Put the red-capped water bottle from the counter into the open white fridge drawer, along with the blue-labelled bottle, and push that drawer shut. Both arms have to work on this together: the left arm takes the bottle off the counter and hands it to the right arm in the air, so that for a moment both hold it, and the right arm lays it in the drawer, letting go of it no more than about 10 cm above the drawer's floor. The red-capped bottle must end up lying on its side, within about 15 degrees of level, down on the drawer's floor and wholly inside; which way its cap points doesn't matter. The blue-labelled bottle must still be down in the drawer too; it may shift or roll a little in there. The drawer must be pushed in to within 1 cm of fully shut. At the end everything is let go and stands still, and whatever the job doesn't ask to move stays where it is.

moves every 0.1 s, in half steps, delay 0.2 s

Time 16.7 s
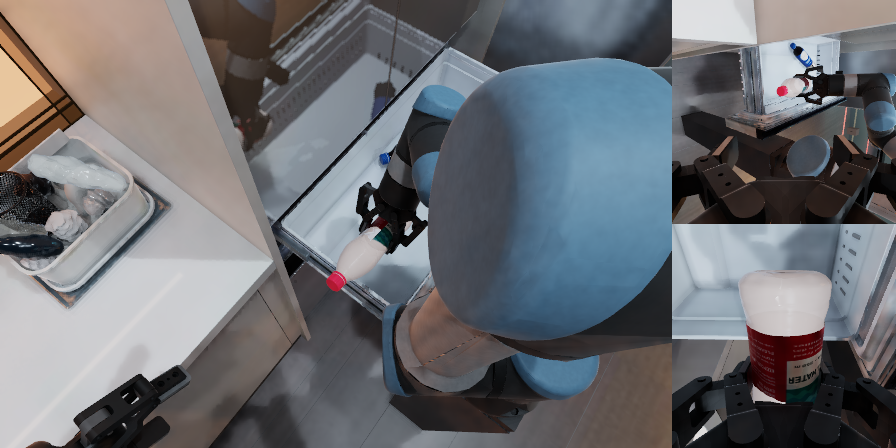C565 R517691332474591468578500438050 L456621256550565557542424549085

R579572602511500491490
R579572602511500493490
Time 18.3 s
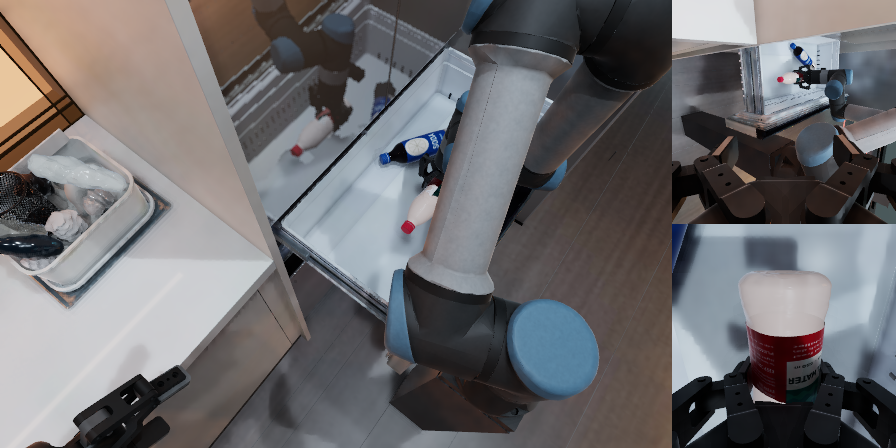C565 R559746386489598485579500439050 L456621256550565558542424549085

R506508502500500500524
R506504502500500500524
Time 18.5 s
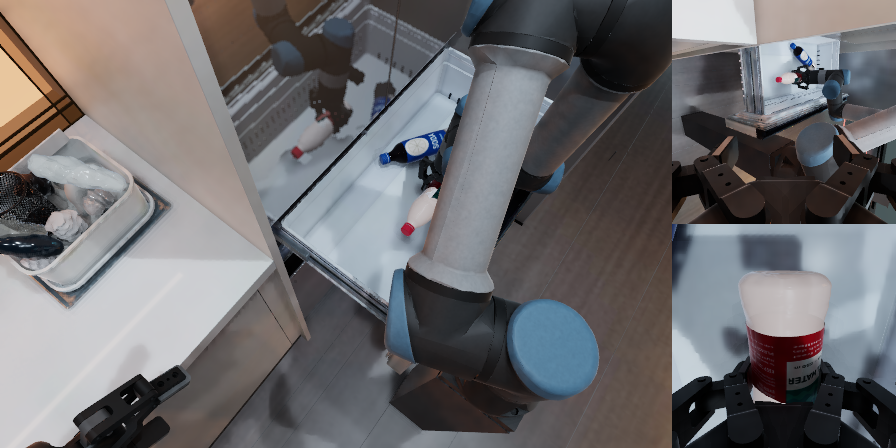C565 R559749386489598485579500439050 L456621256550565557542424549085

R504500502502500500524
R504500502502502500519
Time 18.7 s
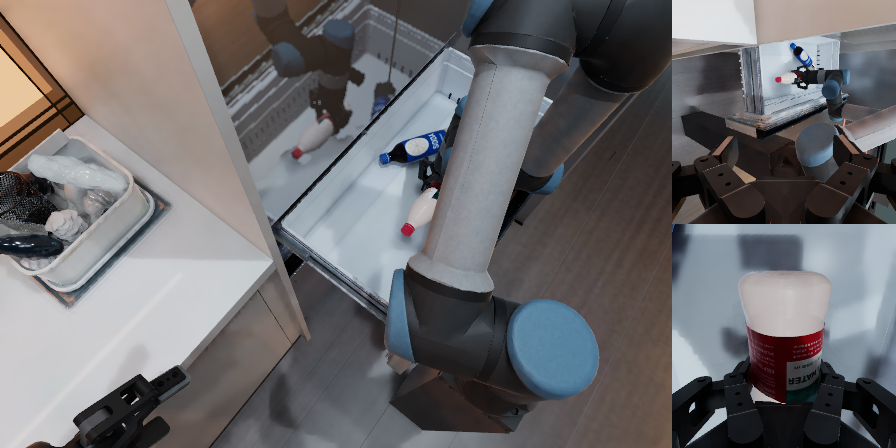C565 R560749387489598485579500439053 L456621256550565557542424549085

R504500500502502500505
hold
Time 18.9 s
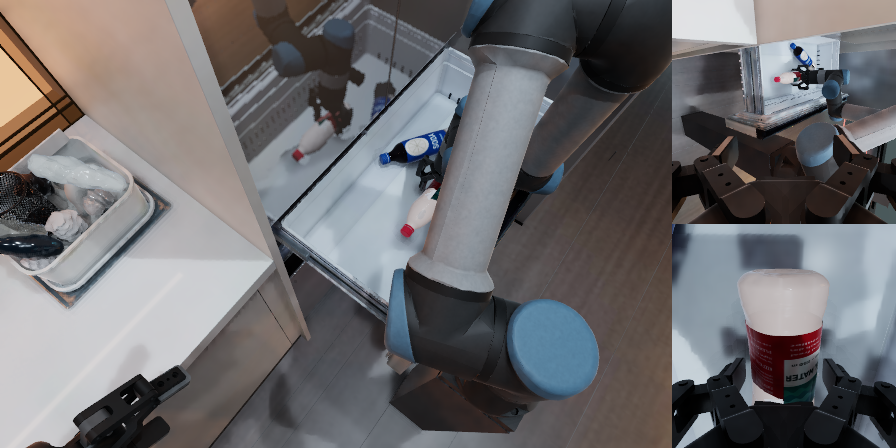C565 R560749387489598486579500439072 L456621256550565557542424549085

hold
hold
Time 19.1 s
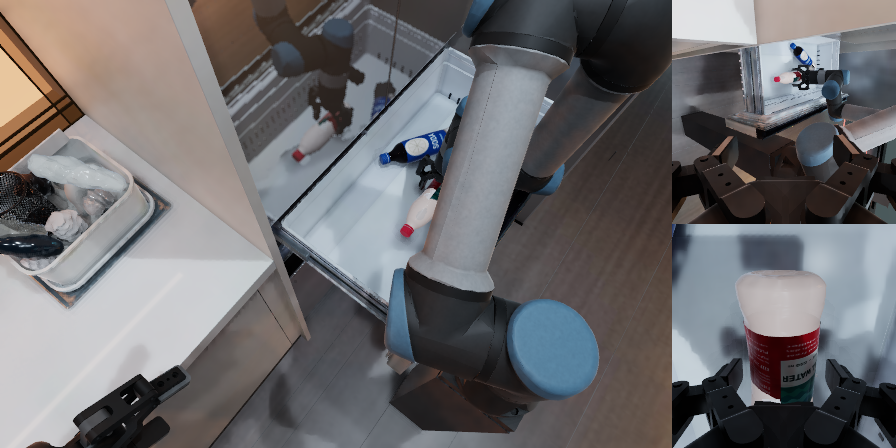C565 R560749387489598486579500439075 L456621256550565557542424549085

hold
R500490502
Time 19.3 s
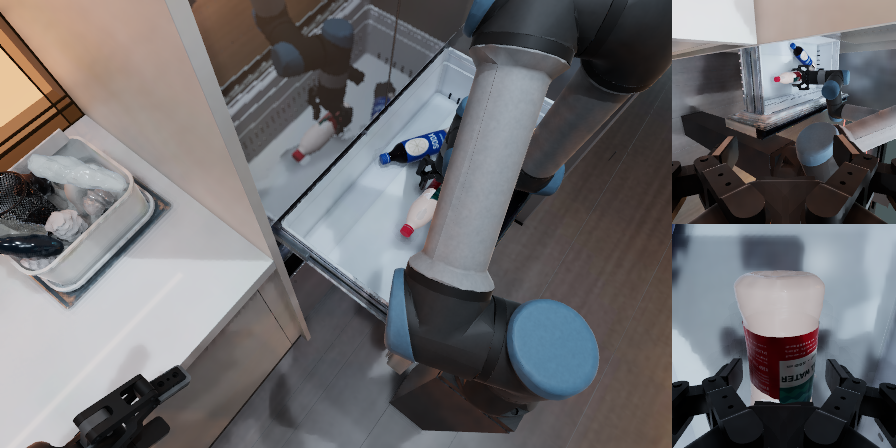C565 R560749387489598486579500438075 L456621256550565557542424549085

R502478502
R506448506500498500500
R509424509
R516394505510486501500
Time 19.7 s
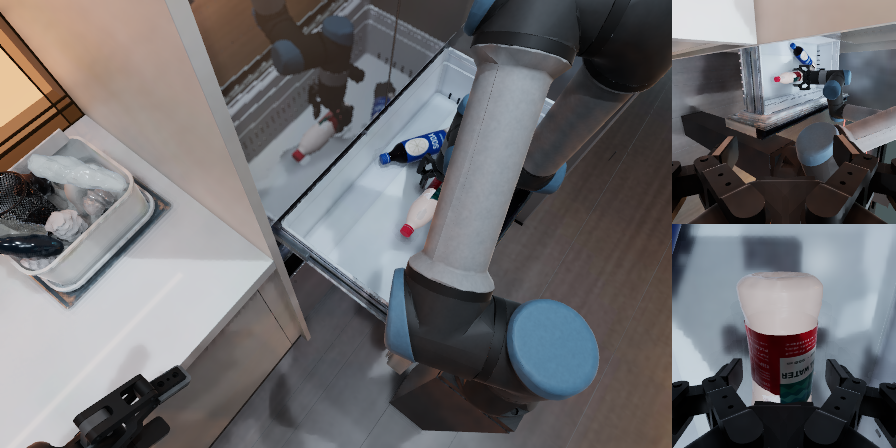C565 R560747387489598486579500438075 L456621256550565557542424549085

R520382497516478501500
R523374484528464502491
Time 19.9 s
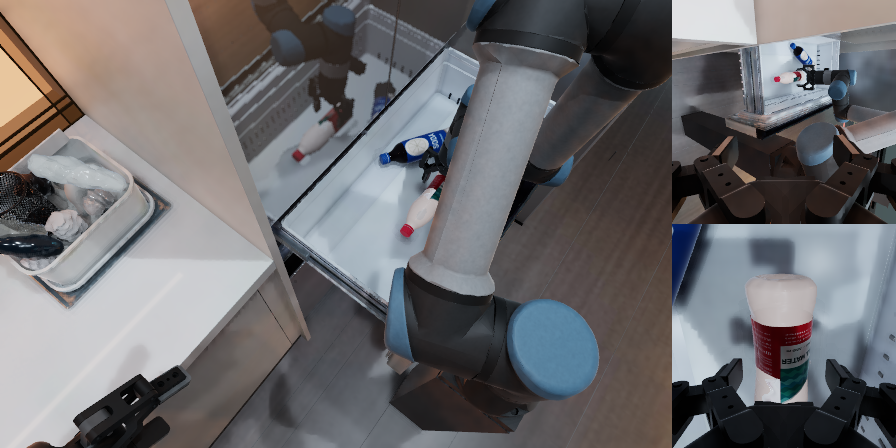C565 R561740388489598486580501439075 L456621256550565557542424549085

R526374478532458502491
R528376468538450505475
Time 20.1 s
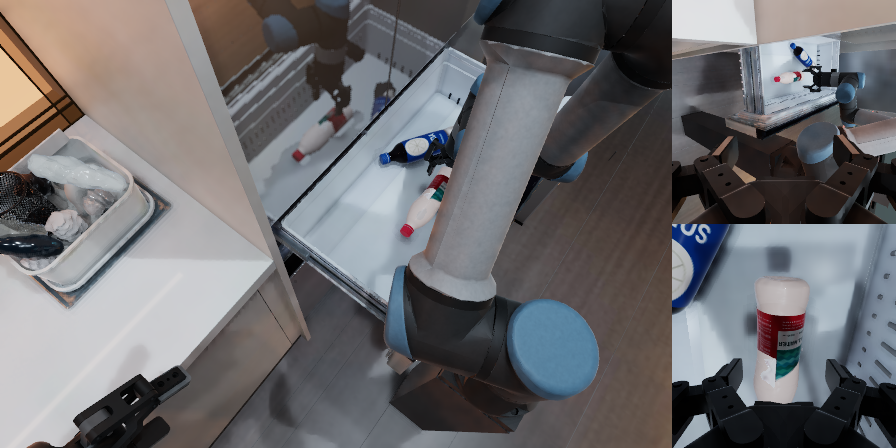C565 R563729387489599491584505446075 L456621256550565557542424549085

R530376468538448505484
R539390463540448505468
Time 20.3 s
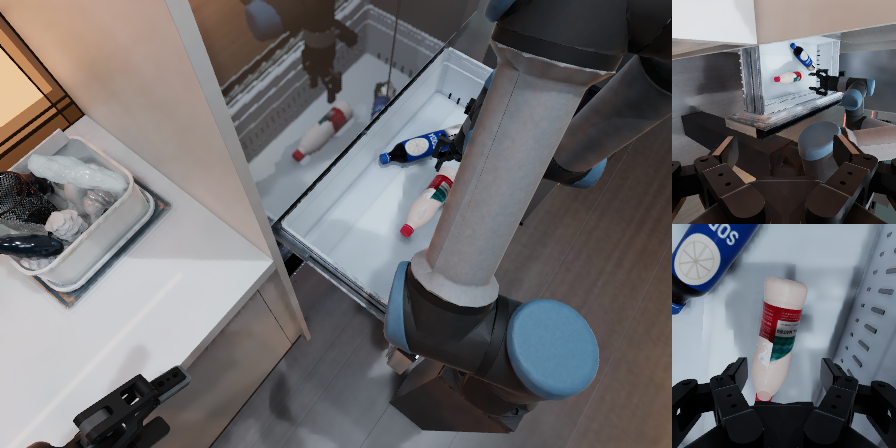C565 R565718385489599500591511460066 L456621256550565557542424549085

R547400459540448503483
R562420450540448505470
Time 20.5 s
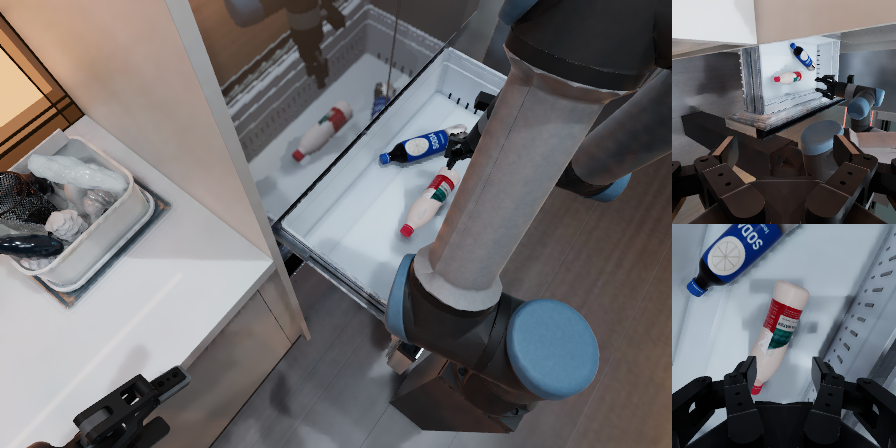C565 R568707381486598510596516477050 L456621256550565557542424549085

R570430445538448505479
R579452439538448505474
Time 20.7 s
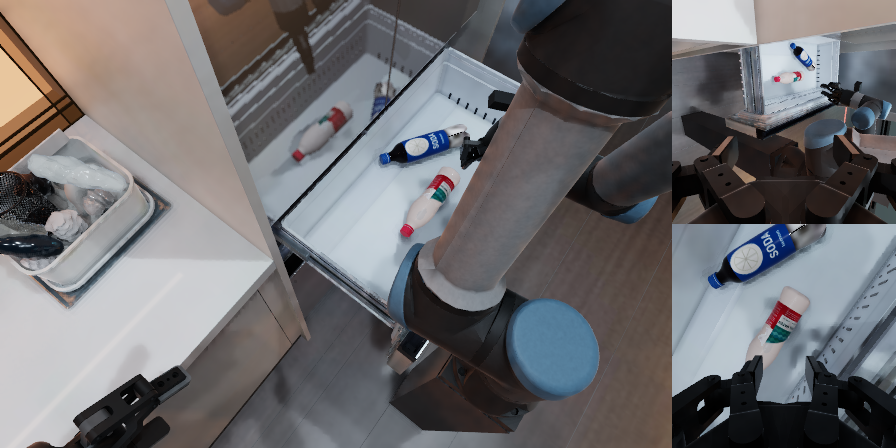C565 R573699377482596520598519495037 L456621256550565557542424549085

R581462438540448503487
R585482434540448503481
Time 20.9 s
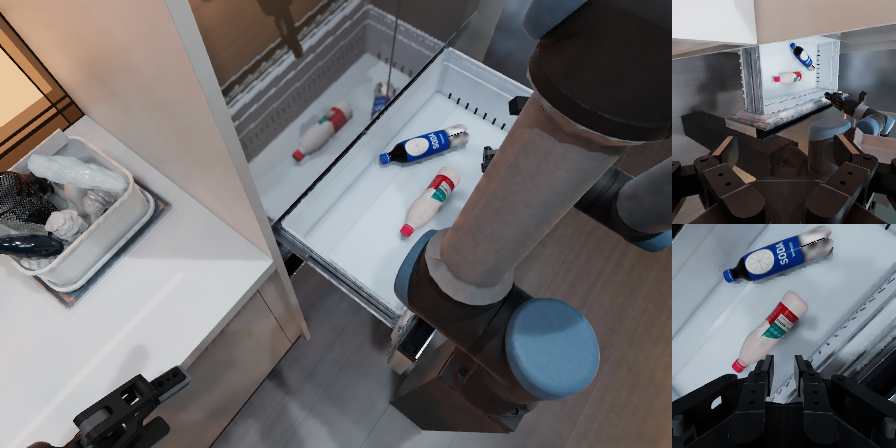C565 R580693372476593528597521513020 L456621256550565557542424549085

R587492432540448503492
R583516434538448505493
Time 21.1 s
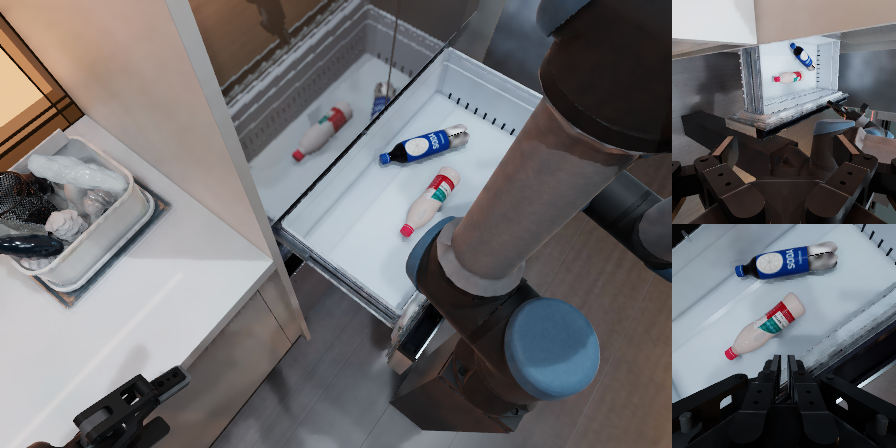C565 R587690366470589535593519532008 L456621256550565557542424549085

R579528437538448505500
R564558450536452505500
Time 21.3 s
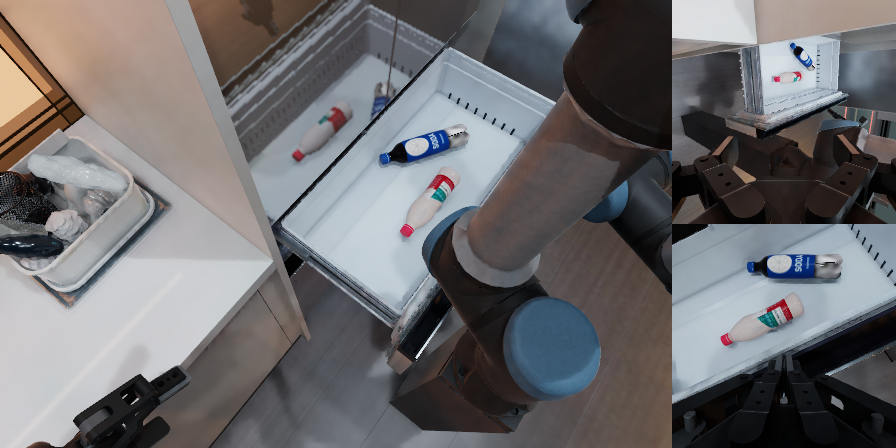C565 R595690360463584540586515549001 L456621256550565557542424549085

R551576462534456502500
R526588480526468502499
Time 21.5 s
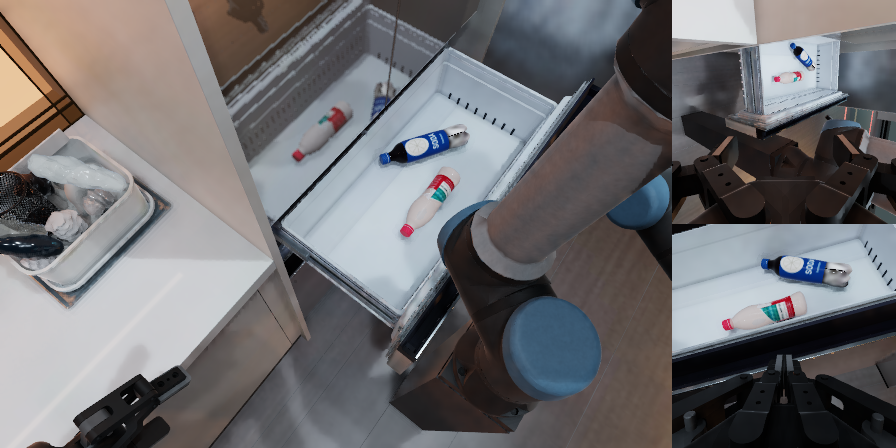C565 R600692356456580542579512560002 L456621256550565557542424549085

R511584493518476501499
R498560502508488501499
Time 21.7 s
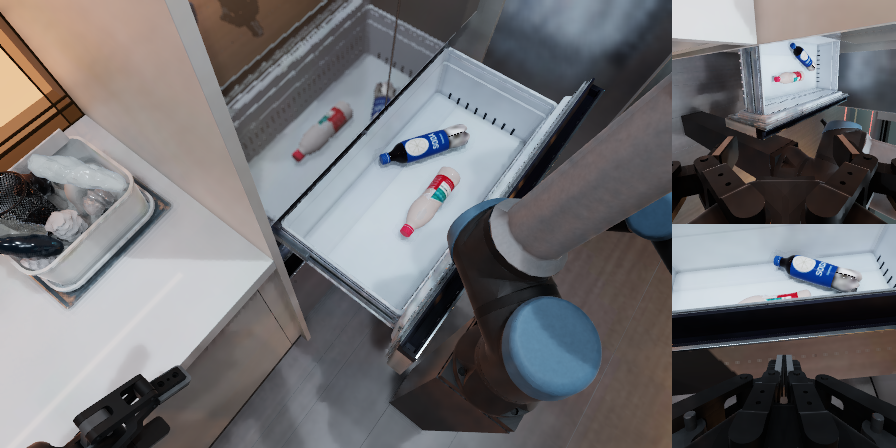C565 R606701351448573544567504574002 L456621256550565557542424549085

R498538506
R498514504
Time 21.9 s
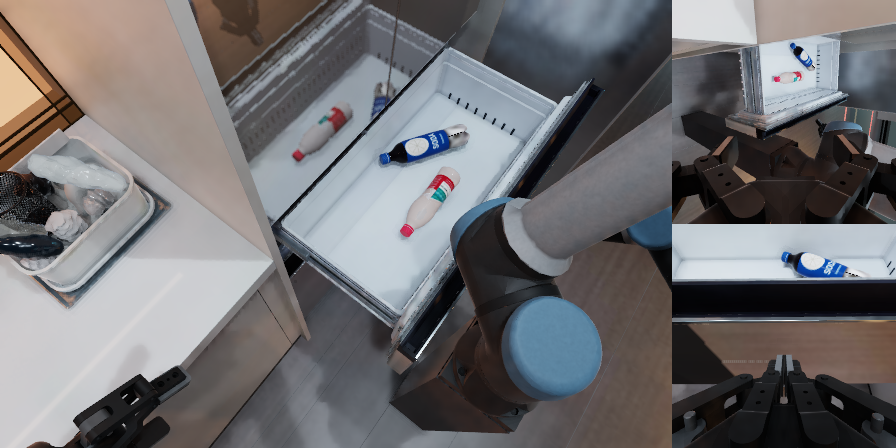C565 R606708351445571544563500578002 L456621256550565557542424549085

R498506504
hold
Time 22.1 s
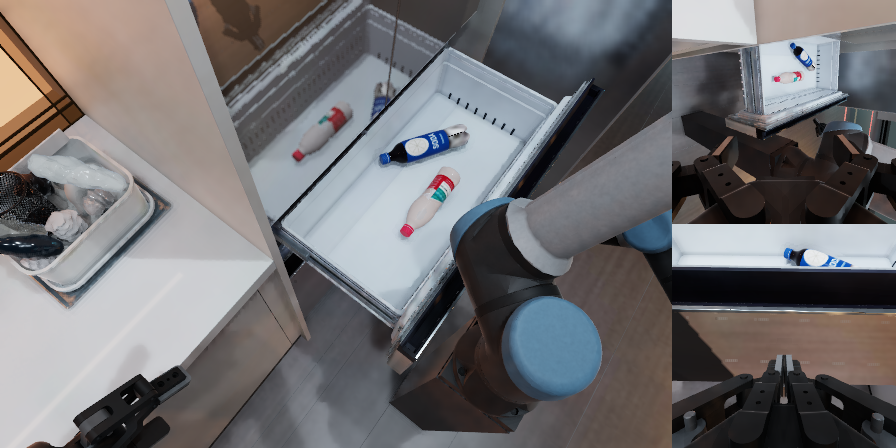C565 R606711351444571544562500579002 L456621256550565557542424549085

hold
hold
